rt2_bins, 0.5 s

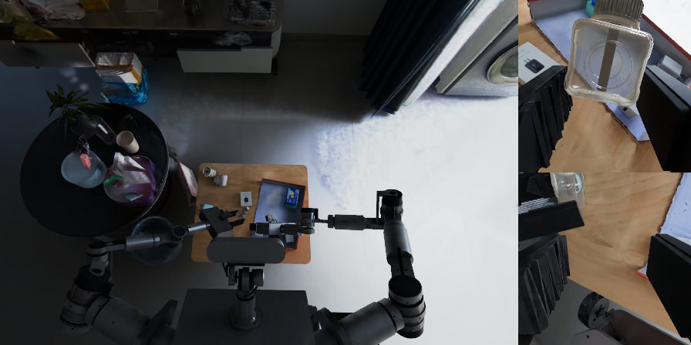R 315 -29 180, 19 61 -77, 15 -80 -59, 52. L 362 60 145, 34 -74 -58, -77 -57 29, 43. Camera 63 -20 1529, 35 -1 -94, 2 -100 1

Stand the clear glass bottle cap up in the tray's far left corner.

0 160 148 136 170 99 114 78 128 128 128 128 128 128 255
